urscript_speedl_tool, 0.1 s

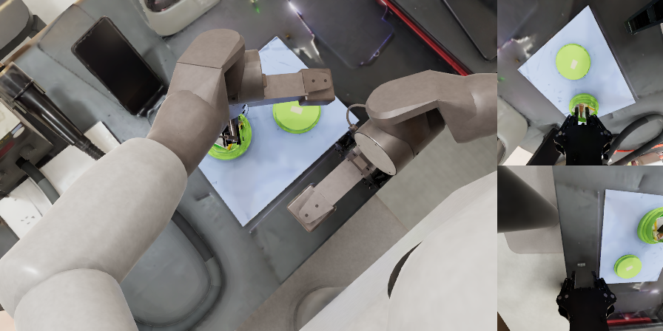R 162 995 186, -2 100 2, -65 -3 76, 39. L -30 1000 252, 0 100 0, 16 0 -99, 16. Camera 1041, 0 98 19, 100 0 0

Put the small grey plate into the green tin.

speedl(in_tool([-0.018, 0.010, 0.037, -0.03, -0.08, -0.01]), a=5) # right
rq_move(114) # right
speedl(in_tool([-0.007, 0.009, -0.056, 0.01, 0.02, 0.01]), a=5) # left
rq_move(180) # left
